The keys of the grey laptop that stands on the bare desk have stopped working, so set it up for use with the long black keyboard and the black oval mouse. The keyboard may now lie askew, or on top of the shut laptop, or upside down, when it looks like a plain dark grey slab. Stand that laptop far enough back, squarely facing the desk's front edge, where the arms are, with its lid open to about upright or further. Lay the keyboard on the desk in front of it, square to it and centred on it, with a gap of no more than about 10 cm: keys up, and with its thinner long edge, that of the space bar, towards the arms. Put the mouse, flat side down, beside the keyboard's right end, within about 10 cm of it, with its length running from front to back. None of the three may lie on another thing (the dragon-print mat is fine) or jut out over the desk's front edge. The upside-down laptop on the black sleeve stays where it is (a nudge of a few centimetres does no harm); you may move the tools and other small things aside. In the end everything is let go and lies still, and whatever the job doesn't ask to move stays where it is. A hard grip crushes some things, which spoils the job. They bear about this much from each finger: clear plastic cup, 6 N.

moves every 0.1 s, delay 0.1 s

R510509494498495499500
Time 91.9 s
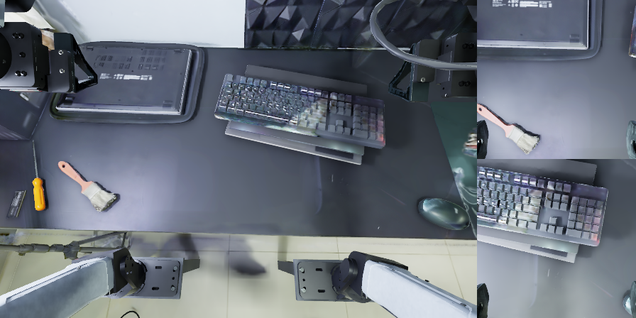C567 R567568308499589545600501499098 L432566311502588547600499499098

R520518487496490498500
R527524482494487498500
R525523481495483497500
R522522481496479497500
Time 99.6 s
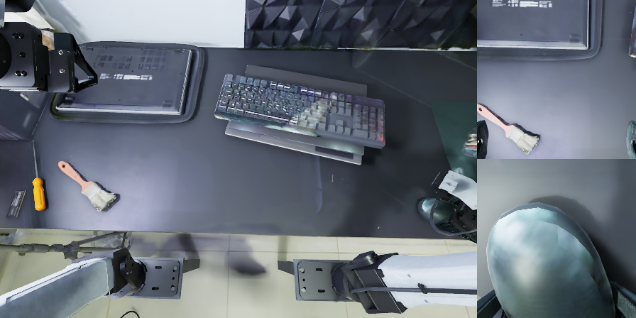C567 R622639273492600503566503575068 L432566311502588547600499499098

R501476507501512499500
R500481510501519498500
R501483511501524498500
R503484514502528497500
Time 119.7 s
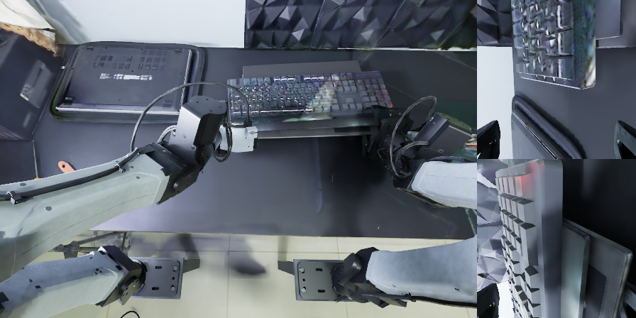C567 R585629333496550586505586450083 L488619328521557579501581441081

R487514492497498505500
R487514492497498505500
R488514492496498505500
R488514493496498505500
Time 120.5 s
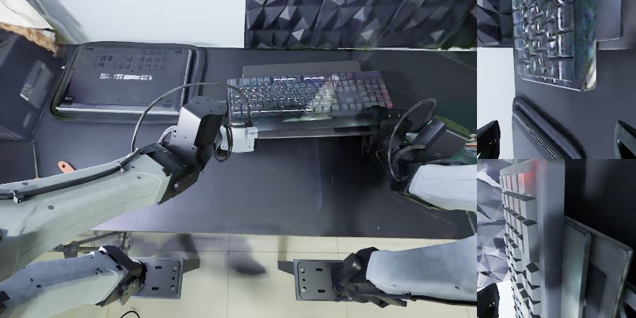C567 R583629333495548588505588453083 L488619329521557579501581442081

R493513494494499504500
R496513494494500503500
R500512494495501502500
R503511493495502501500
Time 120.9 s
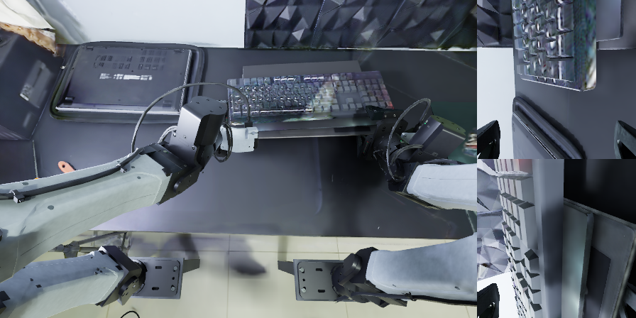C567 R580629333490548587504588453083 L488619329521557579501581442081

R506511493495503500500
R507511494495504499500
R507511494495504499500
R507510494495504499500
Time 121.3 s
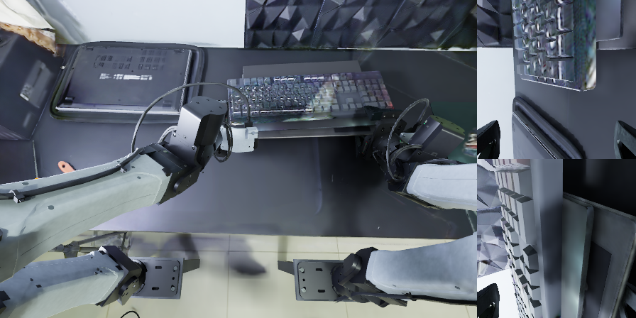C567 R580629333489548587504588452083 L488619329521557579501581442081

R507509495496504499500
R505506496497503499500
R504504497
R503502498
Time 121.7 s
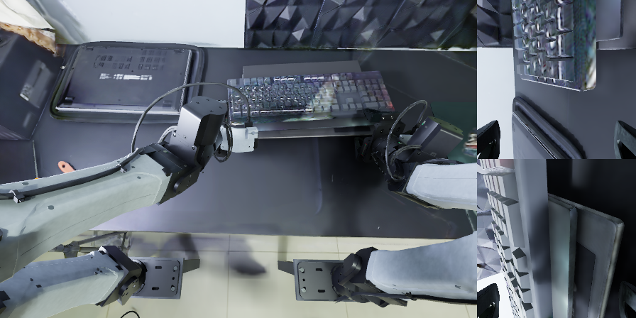C567 R580631332490551586503586449083 L488619329521557579501581442081

R502501499
hold
hold
hold
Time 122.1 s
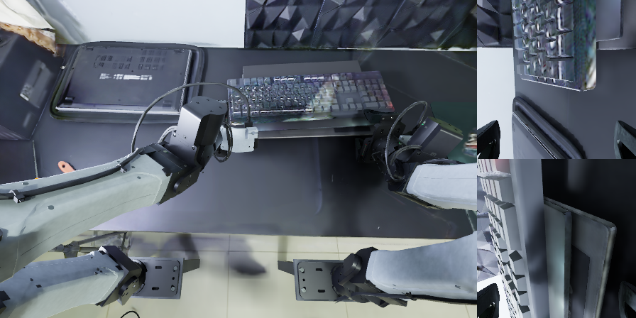C567 R581632332491551585503586449083 L488619329521557579501581442081

hold
R503498494 L501502501
R506496487 L502505502
R511493485500499500500 L503506504
R511489486500496501500 L505505505501499499500
R515487494500492503500 L506502507
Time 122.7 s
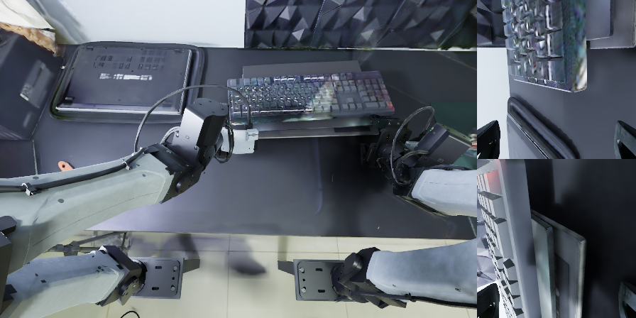C567 R586632327494553584501585447083 L488622328520559578499580439081

R518484502499489505500 L506500508503498498500
R522481509499486506500 L506499509503498498500
R521484510498485507500 L505497510503497497500
R513493508496485509500 L506496511503497497500
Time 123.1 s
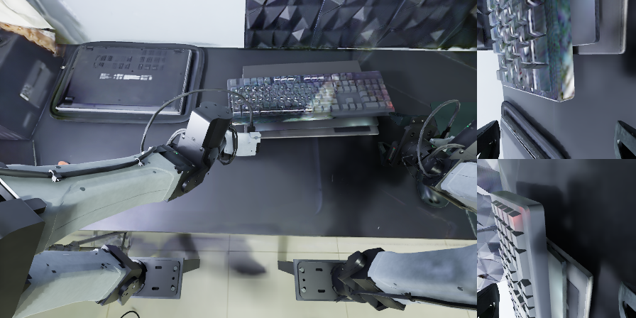C567 R597627329488554583503584446083 L490626329520561577498579438081

R508496507495485510500 L507495512504497496500
R501497511496487509500 L508494514504497496500
R499497515498489508500 L508492515505497496500
R496498517499491507500 L508490515505497496500
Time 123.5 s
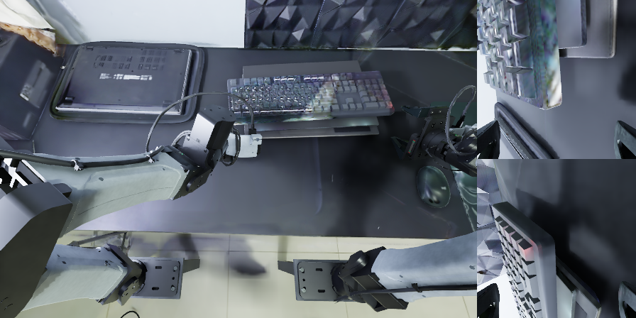C567 R603628333476557578503581442083 L490630330519562577498578438081

R495498518500493506500 L508489514505497496500
R495496518500494505500 L508489513505497496500
R493493514501495503500 L507489512505497496500
R492492514502495503500 L506489512505497496500
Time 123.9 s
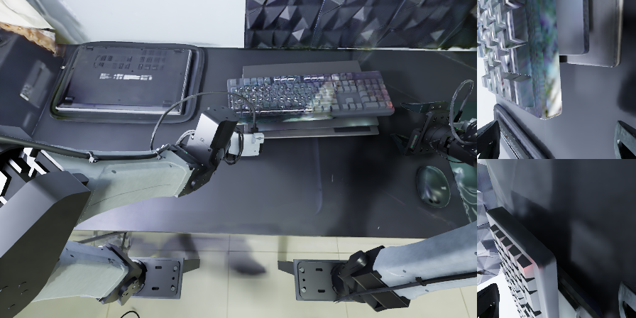C567 R604629336473558577502580440083 L491631330518561577499579438081

R493493513502496503500 L505489512504498496500
R494493515502496503500 L505489512504498496500
R495493517502496503500 L506489512504498496500
R495493517502496503500 L506489512504498496500
